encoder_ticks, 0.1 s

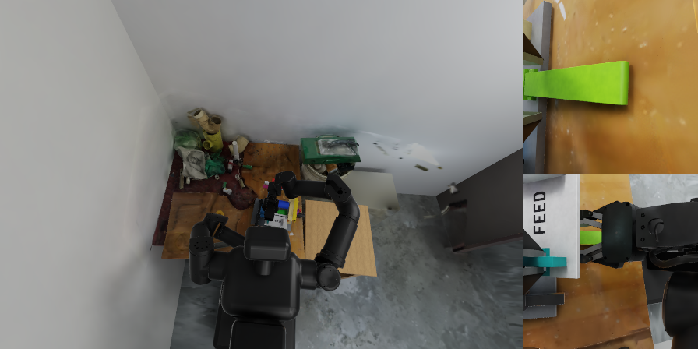R joints 77 -157 -59 -101 -16 -18 64, 306 -14 198, -32 4 -95, 8 100 1, 9. L joints -47 20 -116 -112 -101 21 -91, 249 -50 55, 68 -8 -73, 9 100 -3, 43. Camera -85 14 1424, 47 2 -88, 9 -100 2
2928,259,1372,901,1868,1848,2775,9,1516,2270,732,773,903,2282,1017,43

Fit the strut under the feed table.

2928,259,1372,901,1868,1848,2776,0,1538,2250,759,810,896,2239,1003,44
